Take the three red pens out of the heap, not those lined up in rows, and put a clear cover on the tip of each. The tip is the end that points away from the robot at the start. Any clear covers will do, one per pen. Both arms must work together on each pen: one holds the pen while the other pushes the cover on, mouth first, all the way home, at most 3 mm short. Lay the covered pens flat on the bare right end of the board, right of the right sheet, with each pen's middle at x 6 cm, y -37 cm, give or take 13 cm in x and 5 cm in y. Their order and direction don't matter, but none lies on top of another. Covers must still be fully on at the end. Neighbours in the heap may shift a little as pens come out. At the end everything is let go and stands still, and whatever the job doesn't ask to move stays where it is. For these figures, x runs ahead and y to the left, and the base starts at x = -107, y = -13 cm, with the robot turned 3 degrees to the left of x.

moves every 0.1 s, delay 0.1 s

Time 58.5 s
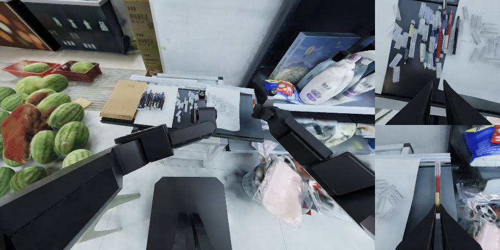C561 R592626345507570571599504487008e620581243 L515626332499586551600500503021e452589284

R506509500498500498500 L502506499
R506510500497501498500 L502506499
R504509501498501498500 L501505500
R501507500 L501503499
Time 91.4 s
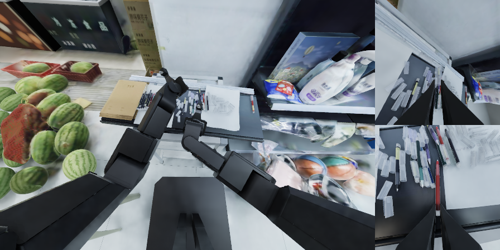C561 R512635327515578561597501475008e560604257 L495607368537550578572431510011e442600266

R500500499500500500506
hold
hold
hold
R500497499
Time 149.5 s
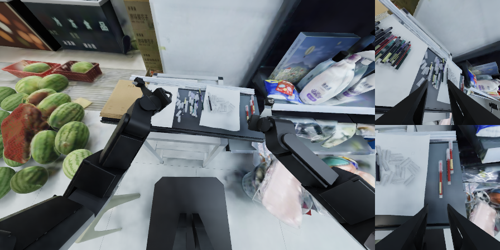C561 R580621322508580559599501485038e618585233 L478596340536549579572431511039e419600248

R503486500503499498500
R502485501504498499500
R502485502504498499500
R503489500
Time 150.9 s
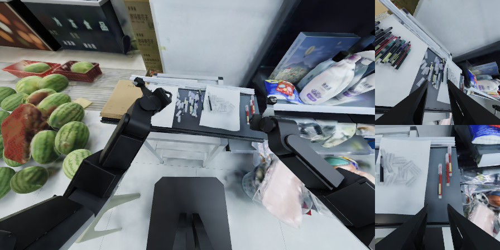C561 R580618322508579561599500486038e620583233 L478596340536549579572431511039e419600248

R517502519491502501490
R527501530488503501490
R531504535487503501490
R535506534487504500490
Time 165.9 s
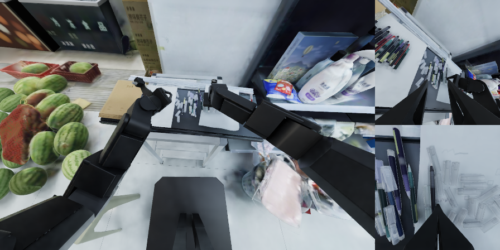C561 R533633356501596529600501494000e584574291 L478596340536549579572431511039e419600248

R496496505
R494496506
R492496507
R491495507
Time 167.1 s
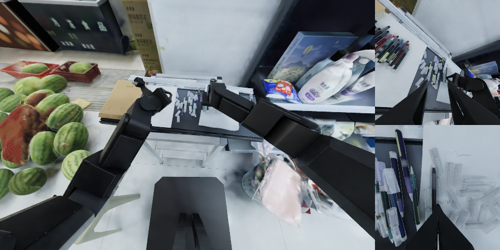C561 R531633357501596528600501494000e582573292 L478596340536549579572431511039e419600248

R508483518
R510488514
R512493513
R511494513
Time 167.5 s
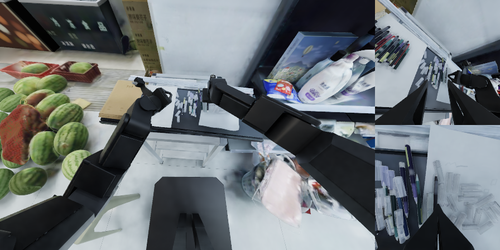C561 R531630360500596529600501497000e582571294 L478596340536549579572431511039e419600248

R512493514
R511491515
R509492515
R508493514
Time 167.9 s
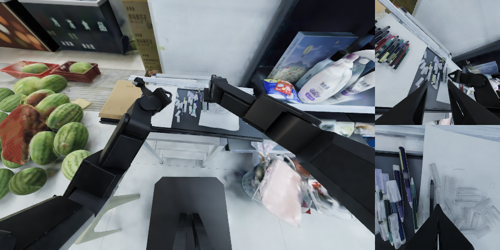C561 R534631362501596528600500497000e582571294 L478596340536549579572431511039e419600248

R505493511
R503491509
R500490508
R500489508
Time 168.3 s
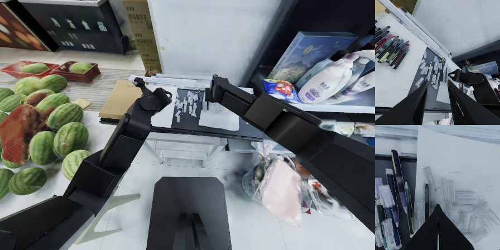C561 R536632364502596528600499496000e582570295 L478596340536549579572431511039e419600248

R500489508
R500491507
R500496503
hold
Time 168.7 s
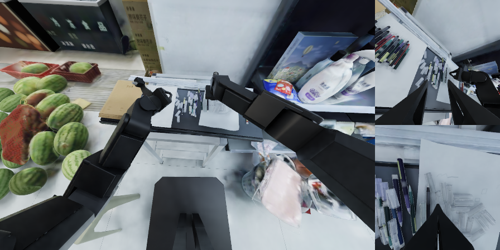C561 R536630366501595530600500495000e582569295 L478596340536549579572431511039e419600248

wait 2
R499496500
R498493500
R499489502
R500488504
R505490505
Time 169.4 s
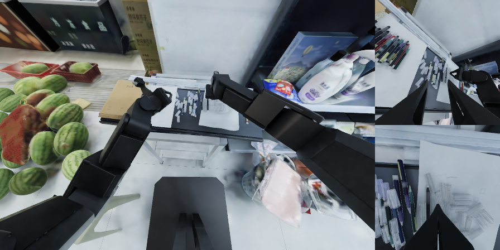C561 R536629366501596529600500495000e582569296 L478596340536549579572431511039e419600248

R509494505
R511500503
R513504503
R510506502
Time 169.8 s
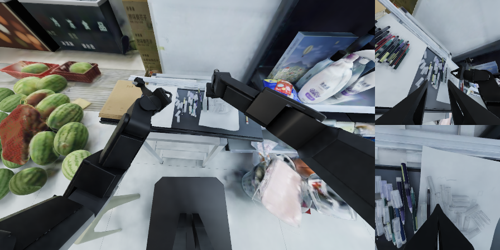C561 R536627367500595530600501497000e583568296 L478596340536549579572431511039e419600248

R509509500
R507509498
R504507498
R502506497
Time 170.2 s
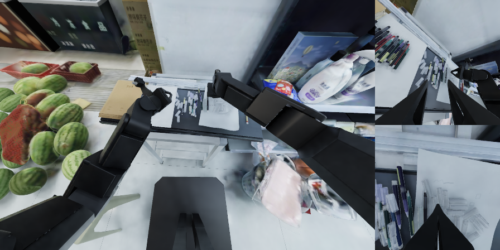C561 R538628369501595531600500496000e583568296 L478596340536549579572431511039e419600248

R501506496
R497505496
R494505496
R491505496
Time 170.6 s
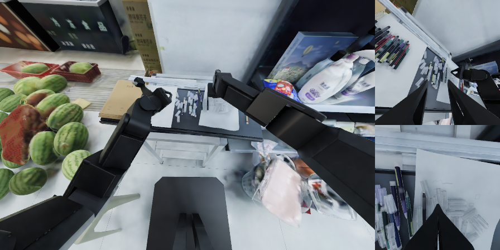C561 R538629369501595531600500495000e583568296 L478596340536549579572431511039e419600248

R489505496
R491504496
R492505496
R492504496
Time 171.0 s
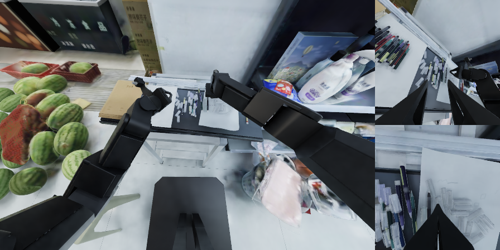C561 R535629369501595530600501495000e581568297 L478596340536549579572431511039e419600248

R492504496
R492504497
R495504497
R497504497
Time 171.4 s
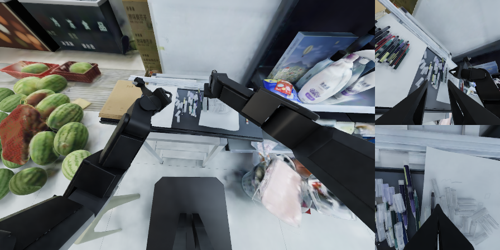C561 R533629369500595530600501495000e579568297 L478596340536549579572431511039e419600248

R499503498
R499503497
R499503497
R498503497
R498502497
R498503497
R499502498
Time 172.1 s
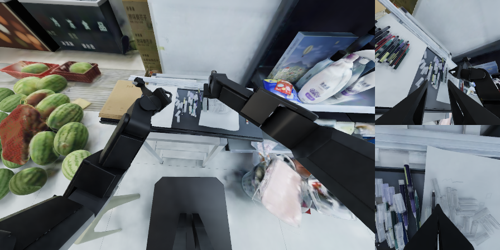C561 R533630368500595530600501495000e579569297 L478596340536549579572431511039e419600248

hold
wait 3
R500496500
R500492500
R503489502500497499508
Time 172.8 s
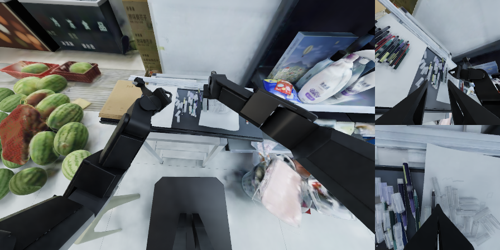C561 R533630368501596530600500495000e579569297 L478596340536549579572431511039e419600248

R505486504500493500508
R511487506501492500508
R519487510502494500500
R520489509502495500500
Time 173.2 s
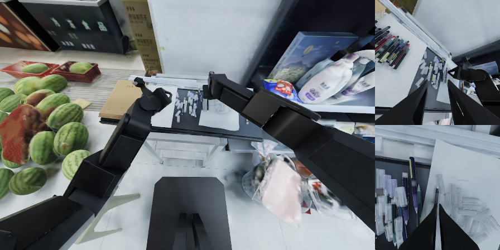C561 R532630367498596528600500505004e580568297 L478596340536549579572431511039e419600248

R514491506501497500500
R510493506
R508495506
R508496506
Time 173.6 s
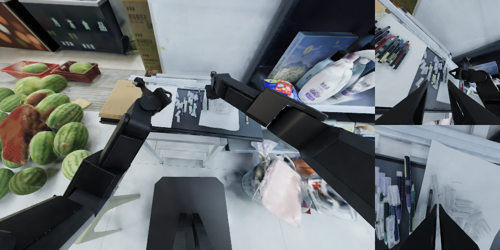C561 R535630367497596528599500510004e583567296 L478596340536549579572431511039e419600248

R508497505
R509497504
R509497504
R509497503
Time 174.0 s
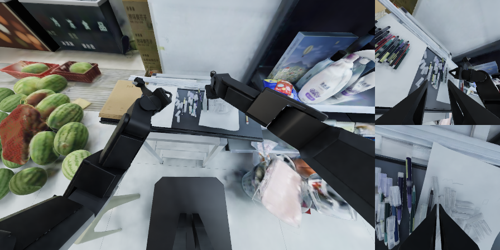C561 R535630368497596529599500511004e583567296 L478596340536549579572431511039e419600248

R508496504
R508496504
R509496504
R507496504
R505497503
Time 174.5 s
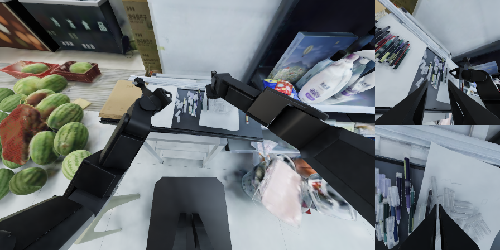C561 R536630368497596529600500510004e584567296 L478596340536549579572431511039e419600248

R501498501
hold
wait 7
R500501500
R500503500
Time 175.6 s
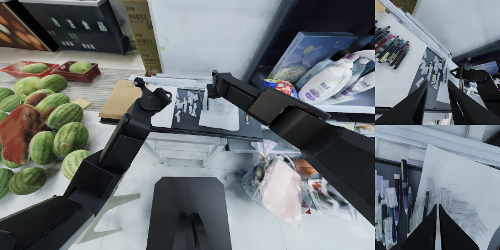C561 R537629369497596529600500509004e584566296 L478596340536549579572431511039e419600248

R500505500
R501507499
R501507498
R500506497
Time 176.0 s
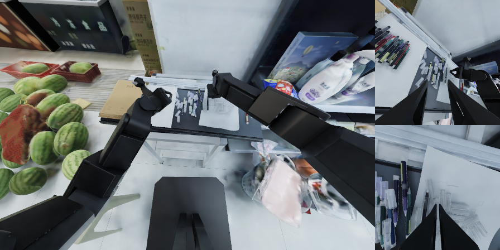C561 R537630369497595530600500509004e584566296 L478596340536549579572431511039e419600248

R498506496
R497506495
R496505494499501500500
R493505493499502500500
R489505493499503500500
R485505493499503500500
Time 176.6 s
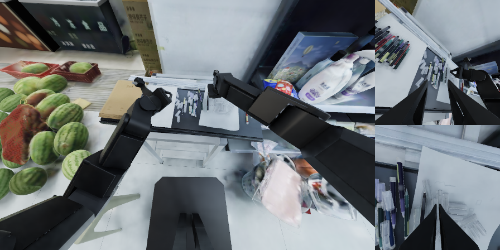C561 R539630369499595530600499505004e584567296 L478596340536549579572431511039e419600248

R478506493499502501500
R476506493499502501500
R480507493499502501500
R485508494499502500500
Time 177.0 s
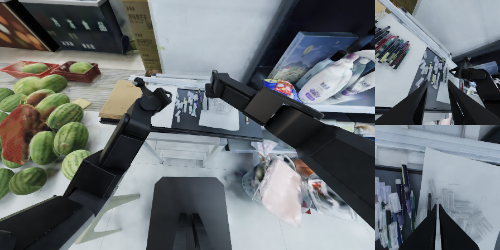C561 R535629369500595530600500500004e581567297 L478596340536549579572431511039e419600248

R489508494
R490507494499501500500
R491503494
R491500494
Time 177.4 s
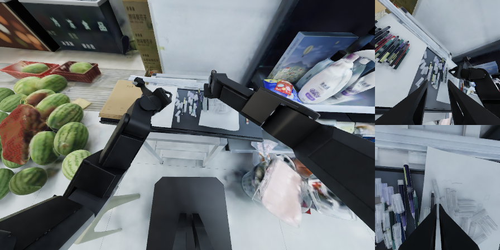C561 R534630369501595530600500497004e579568297 L478596340536549579572431511039e419600248

R490493495
R490486496
R492476494501498501535
R497469494502498500535
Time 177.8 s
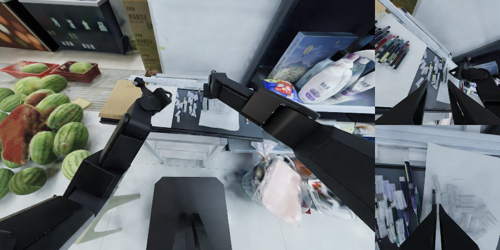C561 R532628366501596527600500495011e580567297 L478596340536549579572431511039e419600248

R506464487503498499522
R509467476502497499505
R509474469502496500500
R509479469502497500500
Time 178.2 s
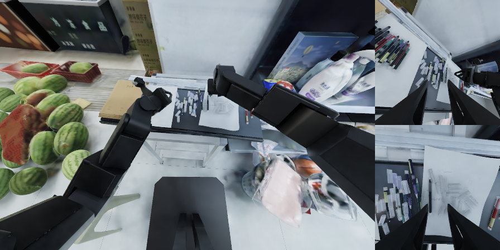C561 R537616360502596528600500494039e588564296 L478596340536549579572431511039e419600248

R504488474502497500500
R504492473501496500500e520489495
R505496469499497500500e521487495
R509493472500497499500
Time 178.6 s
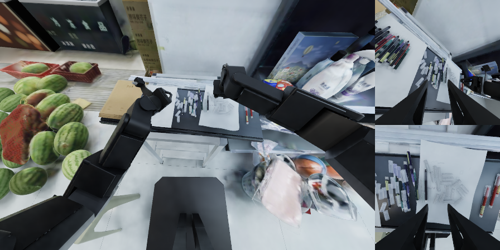C561 R541611350501596528600500495039e597561293 L478596340536549579572431511039e419600248

R502489487503498500500
R499492489502497501500
R501494488e508488500
R504496486e510486500
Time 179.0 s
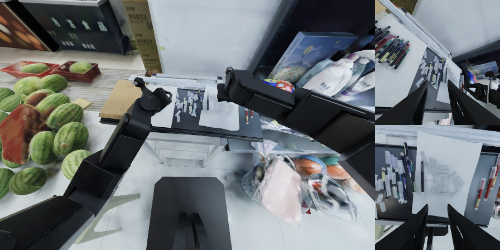C561 R544609344500596529600501496039e603558291 L478596340536549579572431511039e419600248

R504495489
R499495491
R499497492
R500498492
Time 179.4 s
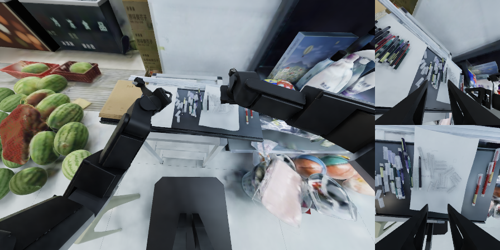C561 R546608341500596529600501496039e606555291 L478596340536549579572431511039e419600248

R500499492e503493501
R501499490e504492501
R500497492
R498496497
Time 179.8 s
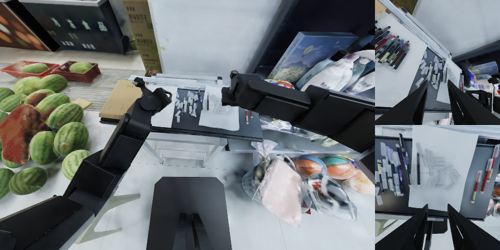C561 R547608338501596529600500496039e607553290 L478596340536549579572431511039e419600248

R497498498
R497498499
R497499499
R497498499
R497499498
R498499499
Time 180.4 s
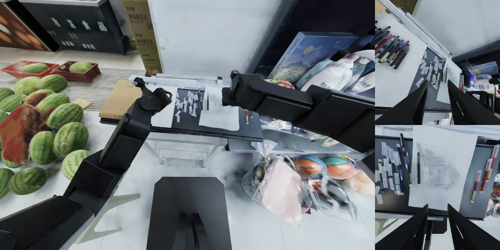C561 R547608337500596529600500497039e608553290 L478596340536549579572431511039e419600248

hold
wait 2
R497502508500499500495
R495504516500498500495
R493509528500499500490
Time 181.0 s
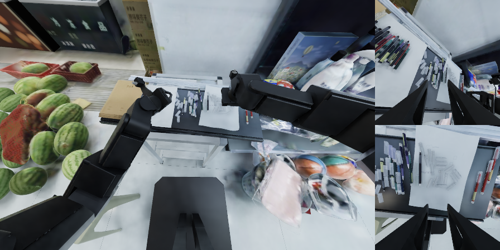C561 R546608338500596530600500500036e607553291 L478596340536549579572431511039e419600248

R489512535499499500490
R492509528499500500490
R494508529499501500490
R493511533499499501490
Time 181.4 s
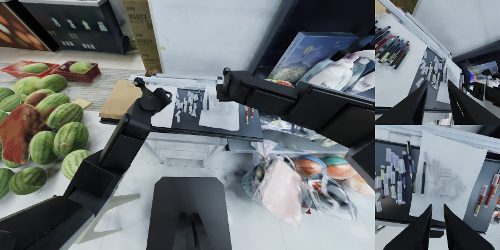C561 R543611348500595530600499505021e602554294 L478596340536549579572431511039e419600248

R492510530499500501491
R494511529499501501493
R492514531499500501500
R494513528
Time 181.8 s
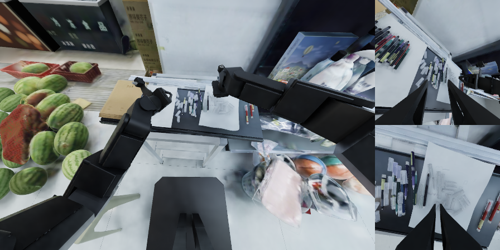C561 R540616359498595530600499510007e596554297 L478596340536549579572431511039e419600248

R496516519498502500500
R499518513
R499520509
R497520505498502501500
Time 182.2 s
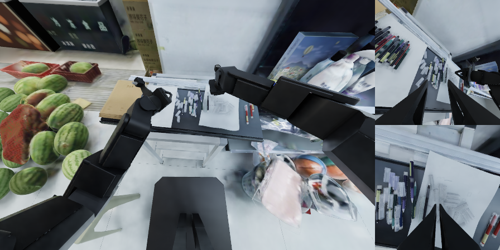C561 R538620366498595531599498511006e591555300 L478596340536549579572431511039e419600248

R497518502498501502500
R497515498497502502500
R499516495496502501500
R496515495497501501500
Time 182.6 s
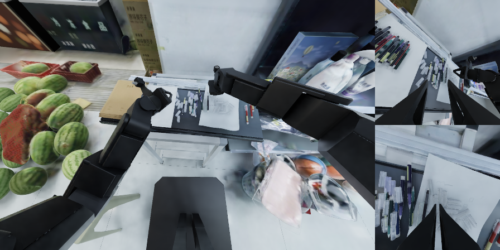C561 R538623369498595532599498511006e588556300 L478596340536549579572431511039e419600248

R496517495497502501500
R496518494497501501500
R497517494497501502500
R498515495497502502500
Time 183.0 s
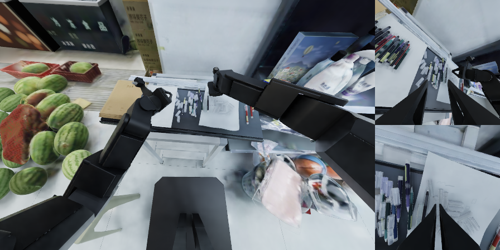C561 R538625369499595532599498511006e587557300 L478596340536549579572431511039e419600248

R498513495497502501500
R497510495497501501500
R495509495
R496508495
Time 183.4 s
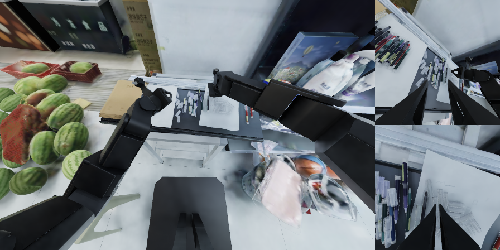C561 R538627369498595531599498510006e587558300 L478596340536549579572431511039e419600248

R496508495498502501500
R496508495
R496507495
R499504498
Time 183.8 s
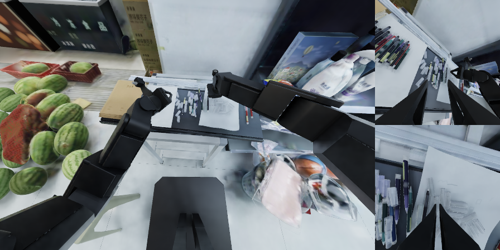C561 R537629368498595530599499510006e586559300 L478596340536549579572431511039e419600248

hold
hold
hold
hold
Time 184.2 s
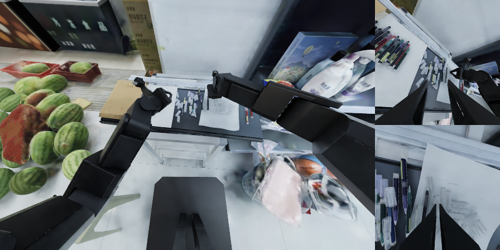C561 R537629368498596529600499509006e586559300 L478596340536549579572431511039e419600248

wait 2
R500502499
R500505499
R500507499
R501506499
R501505500
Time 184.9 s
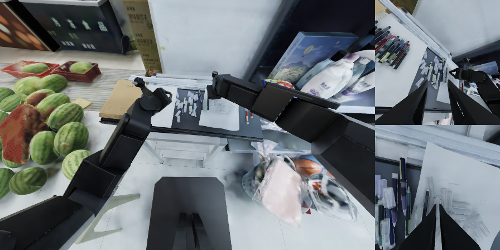C561 R537631368498595530600499509006e585560300 L478596340536549579572431511039e419600248

R502506499
R502506498
R502507496
R502507496
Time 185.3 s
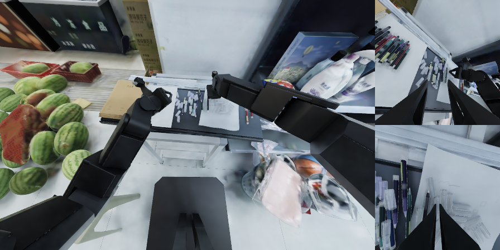C561 R537631369497595531600500509006e585560300 L478596340536549579572431511039e419600248

R501507495
R500507493
R498507491498502500500
R494507491498503500500
R491506492499502500500
R488506493499502500500
R487506493498502500500
